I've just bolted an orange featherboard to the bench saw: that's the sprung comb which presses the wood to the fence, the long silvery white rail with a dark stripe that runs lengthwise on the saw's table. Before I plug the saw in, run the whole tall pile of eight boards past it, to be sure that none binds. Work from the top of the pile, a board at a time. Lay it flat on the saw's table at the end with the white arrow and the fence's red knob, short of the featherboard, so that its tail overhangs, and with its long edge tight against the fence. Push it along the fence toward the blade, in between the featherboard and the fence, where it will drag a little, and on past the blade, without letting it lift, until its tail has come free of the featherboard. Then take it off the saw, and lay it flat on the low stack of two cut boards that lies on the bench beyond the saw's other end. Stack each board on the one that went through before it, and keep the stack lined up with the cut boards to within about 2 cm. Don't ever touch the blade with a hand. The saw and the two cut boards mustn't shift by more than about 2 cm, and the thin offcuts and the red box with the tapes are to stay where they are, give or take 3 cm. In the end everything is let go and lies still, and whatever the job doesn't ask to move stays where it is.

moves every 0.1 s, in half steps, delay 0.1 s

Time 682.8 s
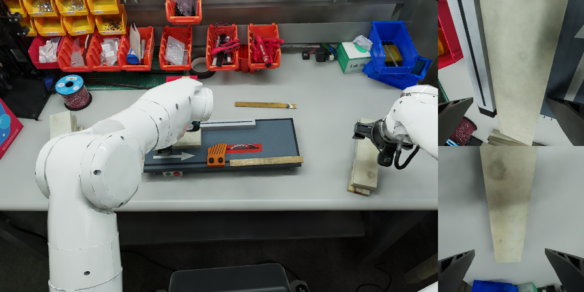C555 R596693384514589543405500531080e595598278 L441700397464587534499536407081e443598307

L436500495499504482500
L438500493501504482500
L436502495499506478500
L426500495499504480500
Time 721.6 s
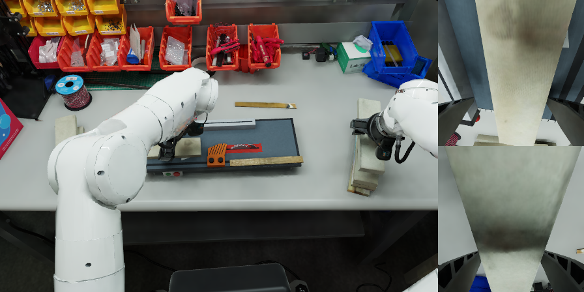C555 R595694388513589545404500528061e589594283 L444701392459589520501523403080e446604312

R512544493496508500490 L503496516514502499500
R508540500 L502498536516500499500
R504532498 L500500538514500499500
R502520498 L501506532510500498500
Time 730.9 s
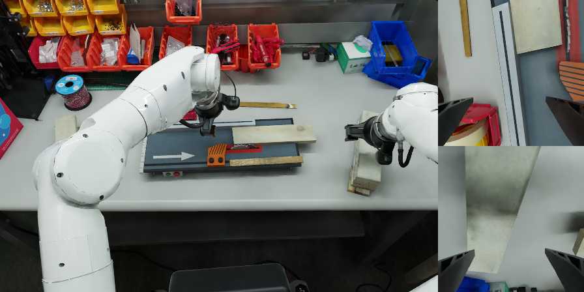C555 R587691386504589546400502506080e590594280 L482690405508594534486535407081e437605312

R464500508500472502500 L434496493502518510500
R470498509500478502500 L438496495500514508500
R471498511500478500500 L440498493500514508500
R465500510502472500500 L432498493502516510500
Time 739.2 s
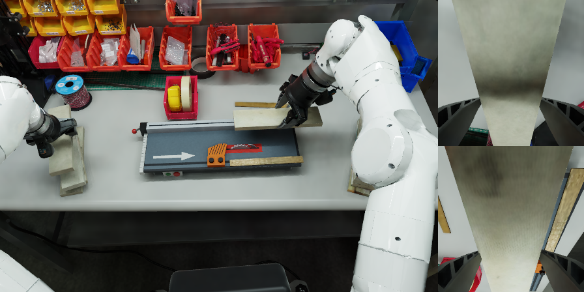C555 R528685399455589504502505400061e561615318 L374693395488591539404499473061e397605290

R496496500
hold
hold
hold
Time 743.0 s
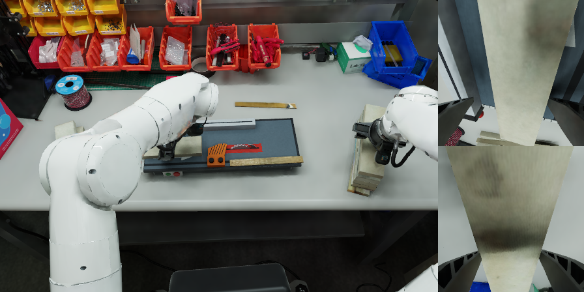C555 R597698387514589543405500531061e588594285 L445700393459588525501528404080e445603311

R502510498500500498521 L500496538516500499500
R502506498500500498521 L501502532512500501500
R500486496500500500517 L501504518
R500468496 L502504506
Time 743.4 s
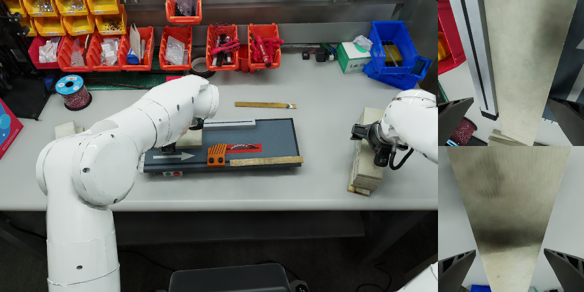C555 R597697387514589543405500531080e588594285 L445700399459585532501536407081e444603311

R502470498
R504476494 Le514494497
R503482488 Le516494497
R501484488 L496496504
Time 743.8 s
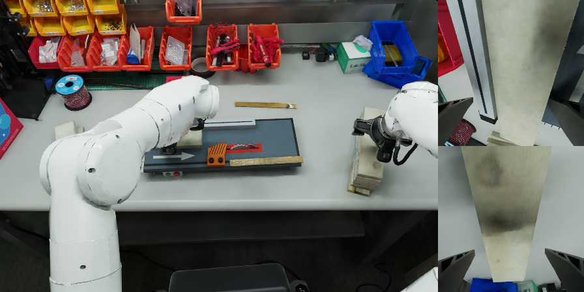C555 R597691387514589544405499531080e587592282 L446700399459585532501535407081e445603311

R501488488 L496494504
R503490488 L496496504
R500492490 L498496502
R500492490 L498496502
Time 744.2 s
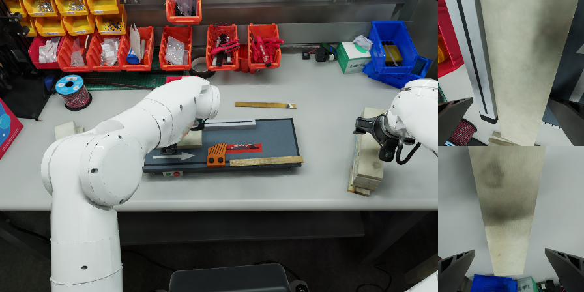C555 R596688385514589544405499531080e587591280 L445700399459585532501536407081e445603311

R502492490 L498496502
R502498492 L498498502
R502502496 Le512496497
R502504496 Le512496497
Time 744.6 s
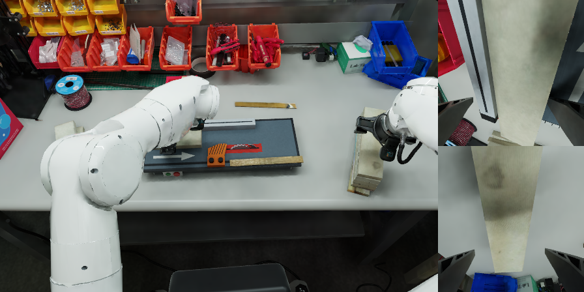C555 R596687384514589544405499531080e587590279 L445700399459585532501536407081e446602311

R504504496 L500496502
R504504496
R504504496
R502504496
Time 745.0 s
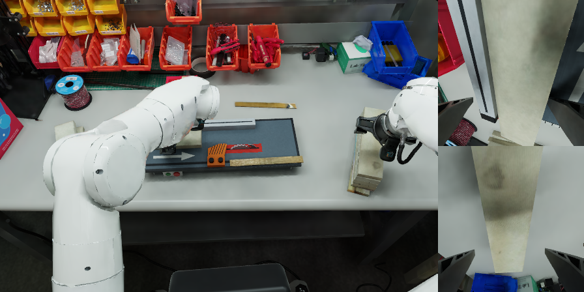C555 R596687384514589544405500531080e587590279 L445700399459585532500536407081e447602310

R502504498
hold
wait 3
L488498489500500496500
L477496477500502494500
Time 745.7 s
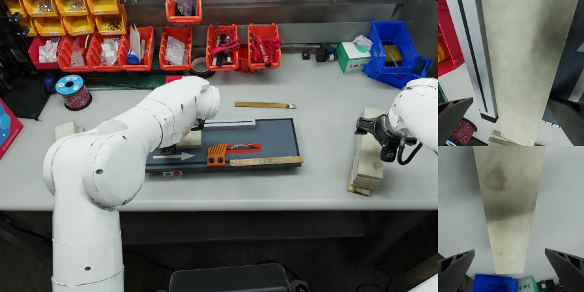C555 R596688384514589543405500531080e587590279 L444700399459585533500536407081e444601309

L455500478499504486500
L443508481495508478500
L443506487497504480500
L442506489497504480500
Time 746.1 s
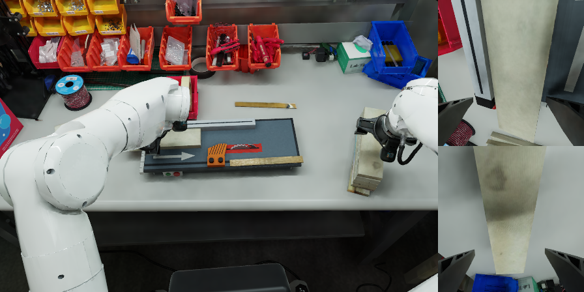C555 R596688384514589543405500531080e587590279 L433698398470589535500537407081e431597305

L442508491497508478500
L432506491497504478500
L436506489497504478500
L432506491499506476500
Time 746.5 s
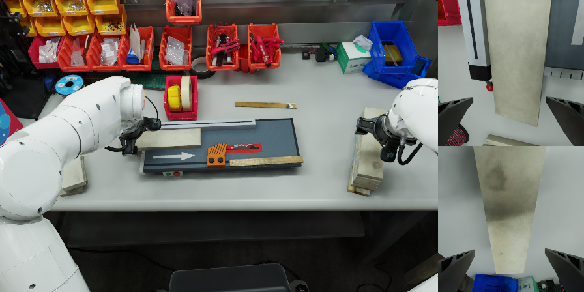C555 R596688384514589543405500531080e587590279 L421699397486592536499536407081e417597300

L436506493499506478500e431522475
L451506510497502484500
L469508529497502486500
L494510540498502490500
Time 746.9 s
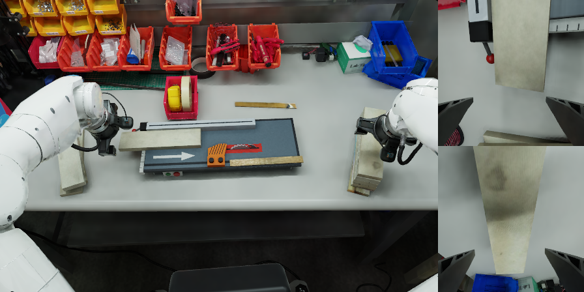C555 R596688384514589543405500531080e587590279 L410698400498593536500536407081e409602298

L512510541
L547508524
L566508507
L574508497
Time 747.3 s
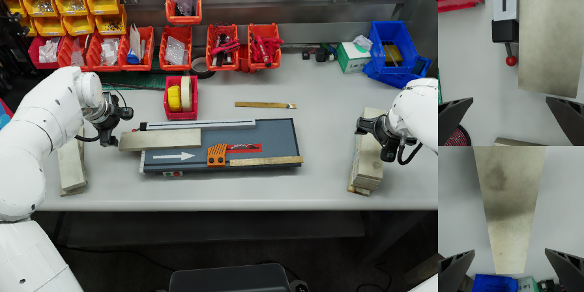C555 R596688384514589543405500531080e587590279 L414699407498593537501537407081e412605303

L576508496
L580508496
L586506496e518504511
L568506495e510506508
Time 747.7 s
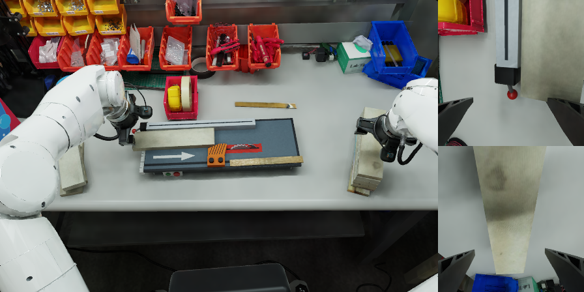C555 R596688384514589543405500531080e587590279 L426699407497593537501537407081e416604305

L578510492496504492500
L586512492496504492500
L582512492496504494500
L581512490496504494500
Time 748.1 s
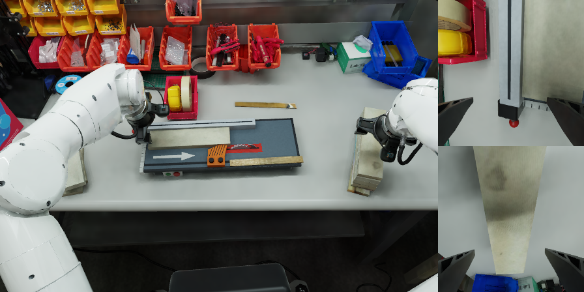C555 R596688384514589543405500531080e587590279 L439699408500593537501537407081e419605307

L585510490496504494500
L579510490496504494500
L580510492496504494500
L584512492496504494500
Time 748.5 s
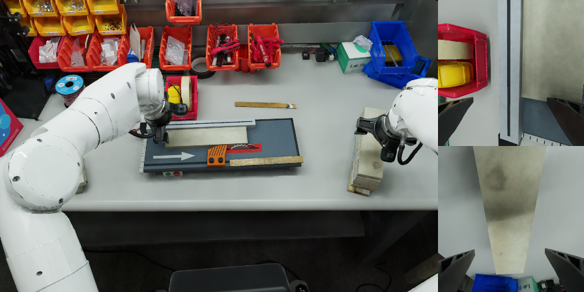C555 R596688384514589543405500531080e587590279 L451699408502593537501537407081e424605309

L581510490496504494500
L579510490496502494500
L584508492496502494500e525516515
L581510490496504496500e523516515
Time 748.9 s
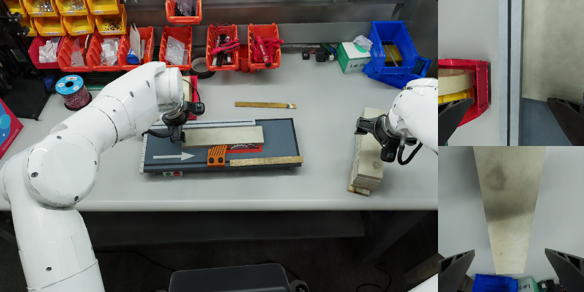C555 R596688384514589543405500531080e587590279 L464699408503593537501537407081e430606311

L581510490496504494500
L585510490496504494500
L579510490496504494500
L579510488496504494500
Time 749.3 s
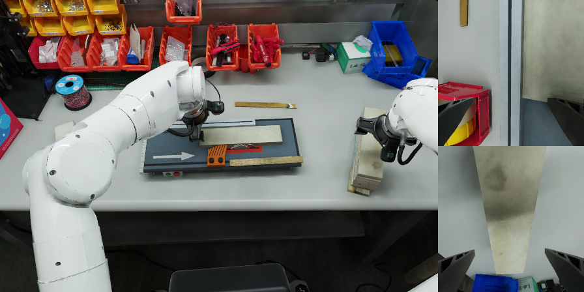C555 R596688384514589543405500531080e587590279 L478699408506593537501537407081e436609314

L583508490496502494500
L579508488496504494500
L579510488496504494500
L583510490496502494500
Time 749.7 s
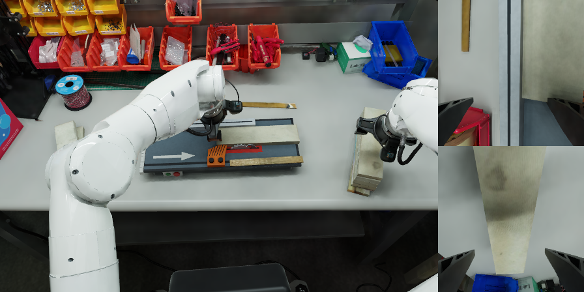C555 R596688384514589543405500531080e587590279 L488699408507592537501537407081e443611315

L573510487496504496500
L551510486496504496500
L533508489
L513498489
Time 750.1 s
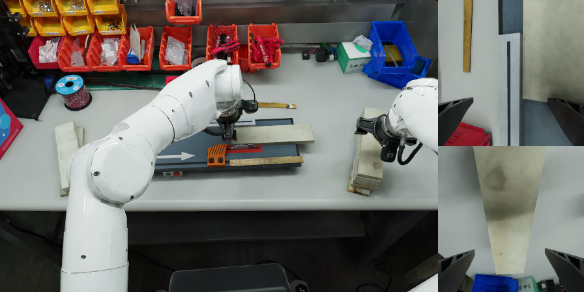C555 R596688384514589543405500531080e587590279 L498699408509592538501538407081e447612316

L493486488
L482456491
L484434493e480474489
L496456494e488486493
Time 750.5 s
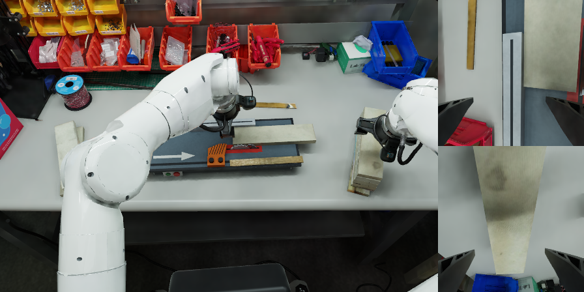C555 R596688384514589543405500531080e587590279 L494691408509593537500537407081e446610315

L508488494
L508506490
L508508490
L508508490
L508508490
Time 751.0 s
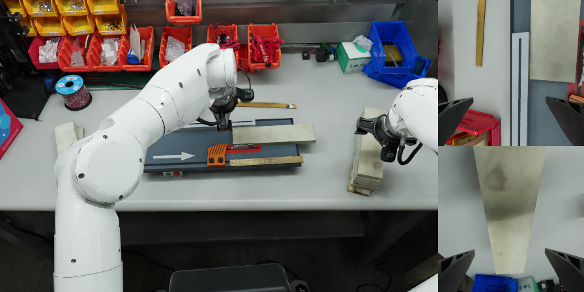C555 R596688384514589543405500531080e587590279 L494688408510592537501537407081e445608314

L506506492
L504506494
L504504496
hold
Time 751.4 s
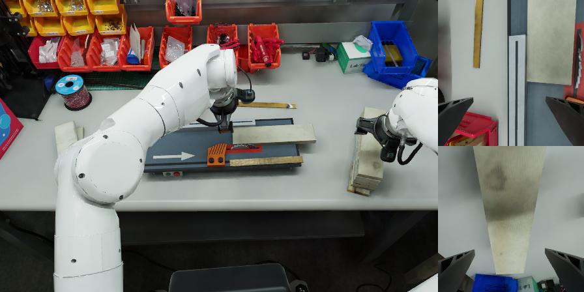C555 R596688384514589543405500531080e587590279 L495689407510593536501536407081e445608314

hold
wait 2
R480500505500484498500 L478500495500506504500
R459502510500466498500 L454500492500512508500
R452504508500464502500 L430496495502514510500
